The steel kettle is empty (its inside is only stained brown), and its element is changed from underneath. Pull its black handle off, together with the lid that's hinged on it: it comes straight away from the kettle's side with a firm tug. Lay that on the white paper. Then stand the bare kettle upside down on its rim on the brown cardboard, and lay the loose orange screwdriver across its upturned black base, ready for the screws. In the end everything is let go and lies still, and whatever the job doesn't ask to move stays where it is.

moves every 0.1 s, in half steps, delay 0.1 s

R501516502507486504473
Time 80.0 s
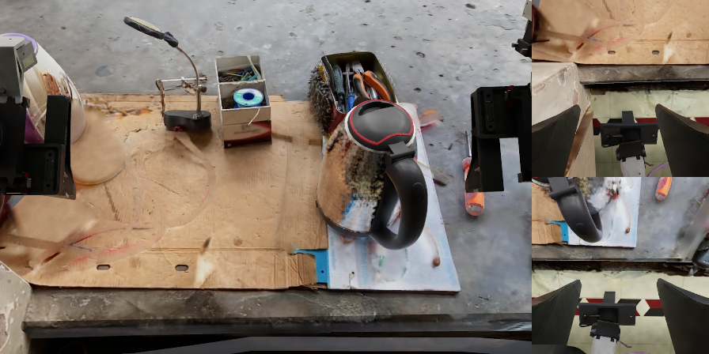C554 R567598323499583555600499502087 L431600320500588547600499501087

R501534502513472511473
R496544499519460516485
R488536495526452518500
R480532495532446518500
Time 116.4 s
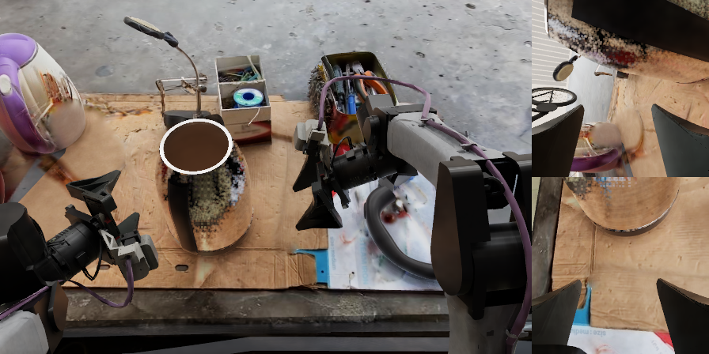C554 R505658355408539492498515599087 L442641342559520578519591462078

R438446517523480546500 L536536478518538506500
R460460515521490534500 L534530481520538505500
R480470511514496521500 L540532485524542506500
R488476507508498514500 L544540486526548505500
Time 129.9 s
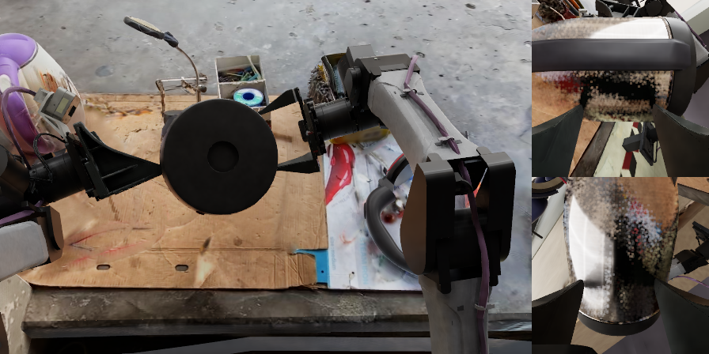C554 R492629356406533492529564429081 L456620344590497544523418448079

R457546485424510473500 L542500534446504469500
R457546487426512472500 L544502534447506471500
R458550482426512472500 L547506527447508473500
R459552480428512472500 L547510523448508475500
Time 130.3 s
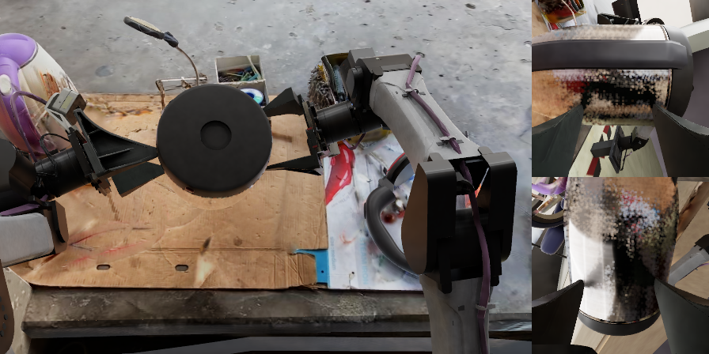C554 R493630356408538490526540412081 L455622349588496547511405471079

R463552477430512469500 L552512515449512479500
R462550475432512469500 L553512511449514480500
R462576475447506473500 L555536504466516488500
R460598475463500477500 L555556498483516492500
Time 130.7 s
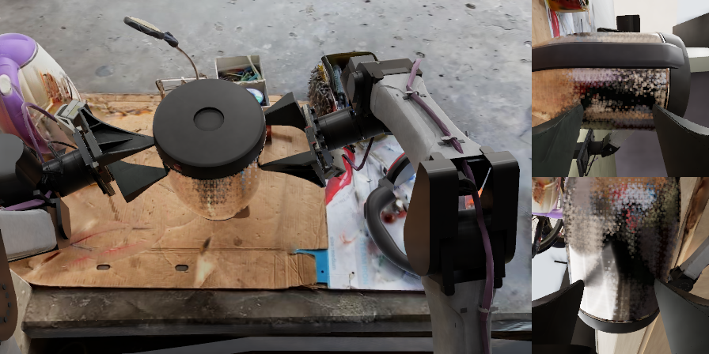C554 R493630355409539487519513403081 L454625353587498550499400498079

R461608477474496480500 L556564493493516498500
R460606475476494481500 L557562489496516499500
R460598473479492483500 L554556486500516500500
R458590474481492482500 L554546484501516502500
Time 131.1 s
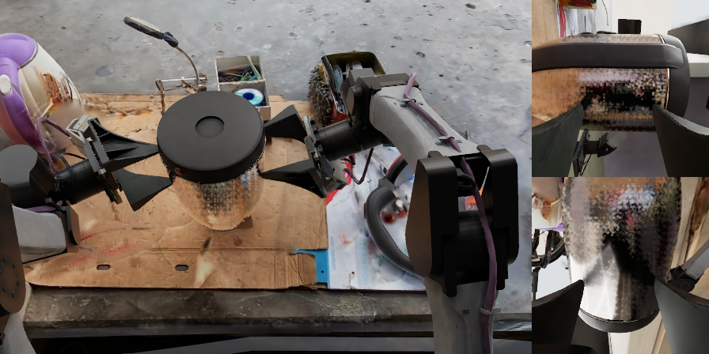C554 R494637355410541487517507402081 L454632355587498549496400503079

R464586474481492484500 L547544481498514501500
R469582475482492486500 L540540481499514502500
R473580476484490488500 L538542480499514502500
R476578480484490488500 L534540481501514502500
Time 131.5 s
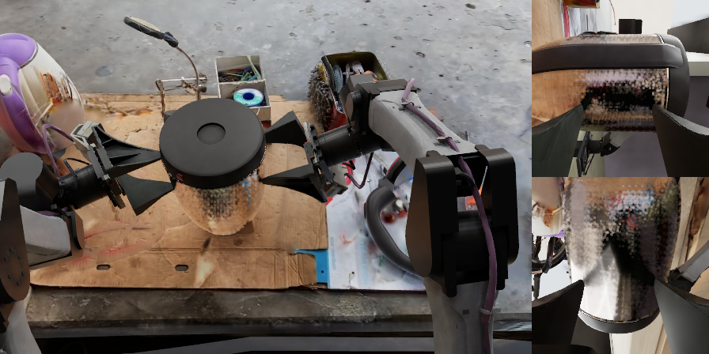C554 R494640354411543487517505402081 L454636355587498549496400503079

R481576482485490490500 L530538480501514502500
R484572486485492492500 L523536479499512502500
R489564490490492492500 L518532483501510502500
R490560492492494492500 L513528486501508502500
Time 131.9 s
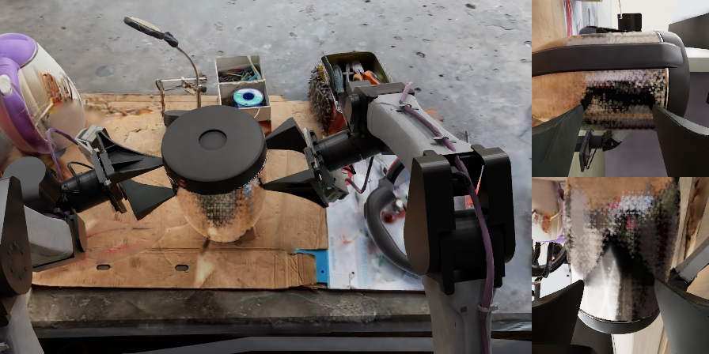C554 R494642353411543485518502402081 L455638353589498545496400503079

R490558494492494492500 L513528488
R489558497490496492500 L514526492
R489556497490496492500 L512524493
R489556497488496493500 L513522494
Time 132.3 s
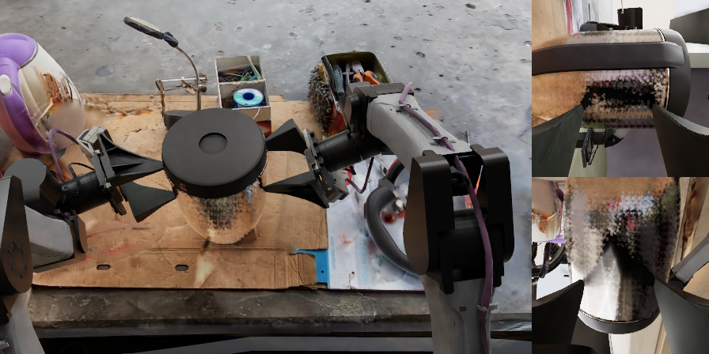C554 R494643353411544484519503402081 L455639352590498543497400503079

R489556497487496491500 L513524494
R489556499487496491500 L514522496
R489556499487496491500 L512522497
R489556499488498493500 L512522497
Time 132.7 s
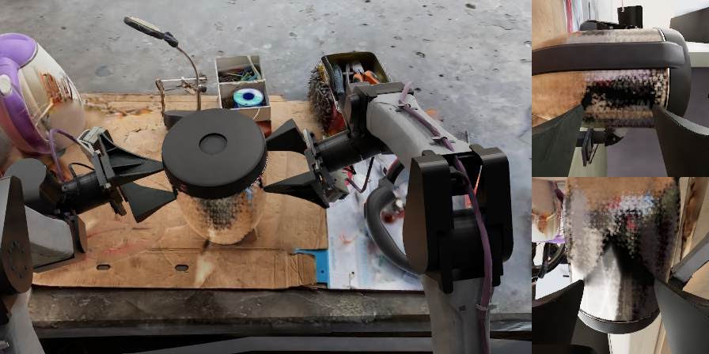C554 R494643353412544484520503402081 L455639352590498543497400503079

R489556497488498493500 L512522497
R489556497488498493500 L512522497
R489556497487498491500 L512522497
R489556497487498491500 L512522497
R489556497487498491500 L512522497
R500500500500500500500 L500500500
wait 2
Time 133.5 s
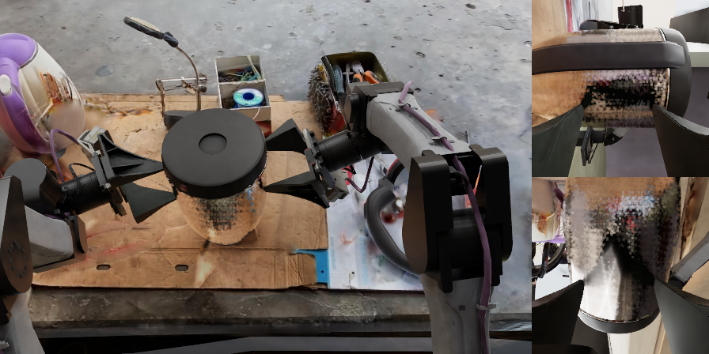C554 R494642353411543484520504402081 L455639352591499542496400504079

R500508500
R501510502 L503498503506498500500
R501512502498500494500 L503498503506498500500
R501512502498502492500 L503500503
